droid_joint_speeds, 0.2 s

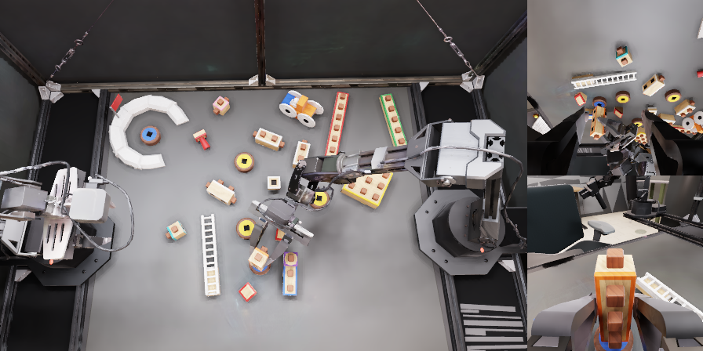R joints -16 28 21 -92 -69 45, -63 14 91, -81 53 -26, 55 84 0, 31. L joints -3 -50 39 1 76 -4, -3 289 240, -1 -43 -90, 100 -2 0, 55. Camera -146 0 925, 31 0 -95, -3 -100 -1

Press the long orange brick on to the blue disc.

[-0.01, 0.03, 0.00, 0.00, -0.02, -0.01, 1.00, -0.02, 0.01, 0.00, 0.02, 0.01, -0.02, 0.00]
